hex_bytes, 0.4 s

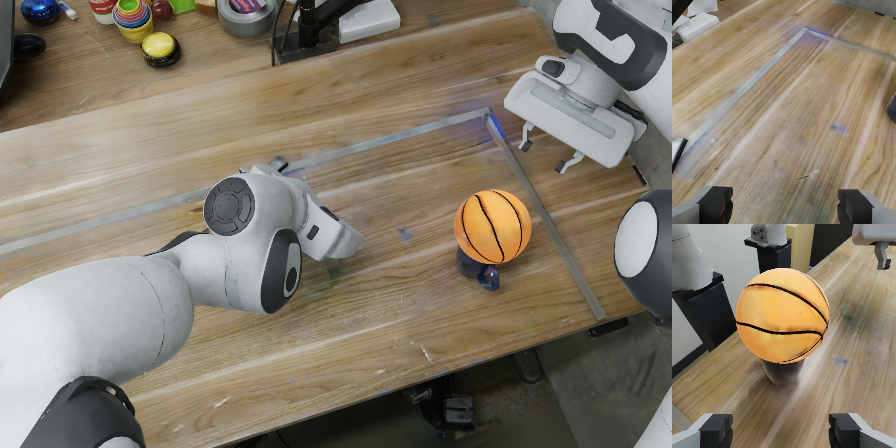R 338 811 523, -40 76 -51, -78 0 62, 53. L -26 850 444, 35 83 42, 76 0 -64, 57. Camera 1014, 0 90 44, 100 0 0

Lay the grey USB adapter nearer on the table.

8067FB8007FD8037F74BE6C826F8737B57AB88B38D
